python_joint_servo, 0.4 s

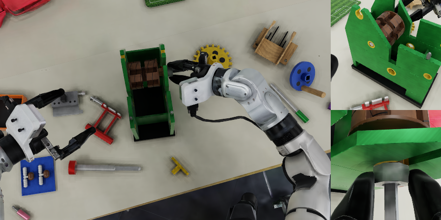R joints -56 -43 28 17 -2 -4 44, 407 -59 122, 56 70 -44, 68 -9 73, 25. L joints -73 87 -55 15 -76 12 -61, 341 151 229, 39 -86 -32, -91 -41 0, 81. Camera 149 32 835, 24 -7 -97, -27 -96 0
right.servo_j([-0.984, -0.749, 0.485, 0.292, -0.031, -0.070, 0.766])
right.gripper.move(0.025)
left.servo_j([-1.278, 1.510, -0.953, 0.268, -1.334, 0.205, -1.066])
left.gripper.move(0.081)

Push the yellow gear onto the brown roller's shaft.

right.servo_j([-0.976, -0.757, 0.478, 0.281, -0.027, -0.071, 0.770])
right.gripper.move(0.039)
left.gripper.move(0.082)
